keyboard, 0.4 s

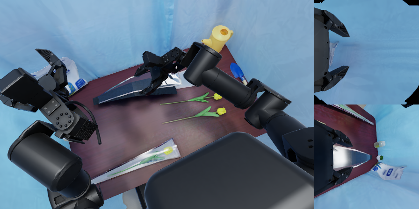R -90 691 302, -72 67 -18, -24 0 97, 83. L -355 366 220, -74 5 67, 67 0 74, 108. Camera 836, 0 96 28, 100 0 0

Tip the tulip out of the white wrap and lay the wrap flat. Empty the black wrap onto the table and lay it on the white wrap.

R> d41 f4 w25 q1 x11
